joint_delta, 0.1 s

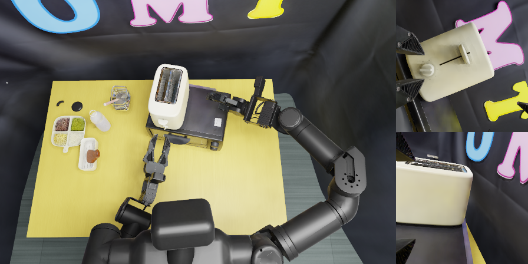R joints 74 -118 -67 -97 -160 28 0, 552 -99 335, 42 80 -42, 4 -48 -88, 108. L joints 27 18 -21 -133 -19 12 12, 427 103 242, 98 -20 2, -18 -91 -38, 39. Camera 74 -44 1365, 32 0 -95, -1 -100 0

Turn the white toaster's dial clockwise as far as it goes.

R500500500500500500500499 L492504482504506511523499
